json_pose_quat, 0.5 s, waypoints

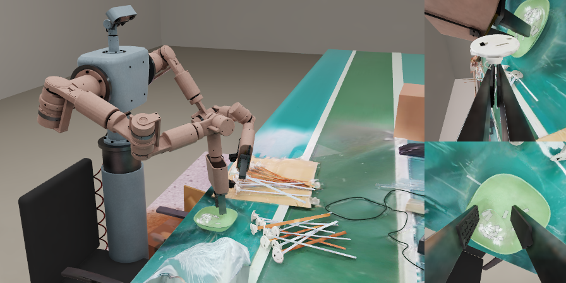R 493 -171 55, 9 3 -100, 53 -85 2, 48. L 541 -66 143, 18 -92 -35, -22 31 -93, 2. Camera 978 -1621 863, -32 88 -34, 94 34 0
{"right": {"position": [0.493, -0.171, 0.055], "rotation": [0.002, -0.960, -0.274, -0.048], "gripper": 0.048}, "left": {"position": [0.541, -0.066, 0.143], "rotation": [0.013, -0.143, 0.808, -0.571], "gripper": 0.002}}

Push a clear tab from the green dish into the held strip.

{"right": {"position": [0.506, -0.199, 0.049], "rotation": [-0.003, -0.960, -0.278, -0.033]}, "left": {"gripper": 0.000}}
